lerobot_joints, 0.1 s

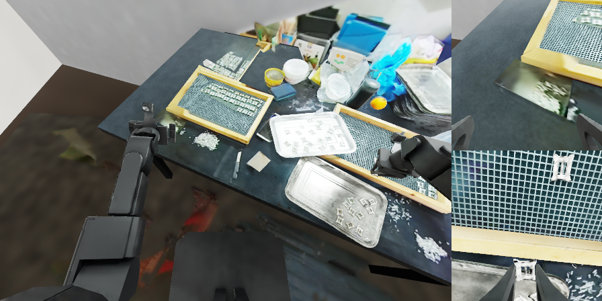R joints -9 55 25 -81 -65 -28 68, 446 -496 56, 4 -3 -100, -38 -93 2, 19. L joints 6 -9 0 86 1 -1 -34, 613 273 97, 85 8 -52, 1 -99 -14, 99. Torso joints 34. Base. Camera 220 24 602, 49 0 -87, 0 -100 0
{"right_j1.pos": -8.7, "right_j2.pos": 55.4, "right_j3.pos": 25.4, "right_j4.pos": -80.8, "right_j5.pos": -65.2, "right_j6.pos": -27.7, "right_j7.pos": 67.9, "right_grip.pos": 19, "left_j1.pos": 6.4, "left_j2.pos": -9.1, "left_j3.pos": 0.1, "left_j4.pos": 86.3, "left_j5.pos": 1.0, "left_j6.pos": -0.8, "left_j7.pos": -34.5, "left_grip.pos": 99, "t1.pos": 33.8, "forward.pos": 0.0, "left.pos": 0.0, "turn_left.pos": 0.0}

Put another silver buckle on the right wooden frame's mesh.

{"right_j1.pos": -14.3, "right_j2.pos": 55.4, "right_j3.pos": 26.0, "right_j4.pos": -70.0, "right_j5.pos": -65.1, "right_j6.pos": -19.1, "right_j7.pos": 66.0, "right_grip.pos": 5, "left_j1.pos": 6.4, "left_j2.pos": -9.1, "left_j3.pos": 0.1, "left_j4.pos": 86.3, "left_j5.pos": 1.0, "left_j6.pos": -0.8, "left_j7.pos": -34.5, "left_grip.pos": 99, "t1.pos": 33.8, "forward.pos": 0.0, "left.pos": 0.0, "turn_left.pos": 0.0}
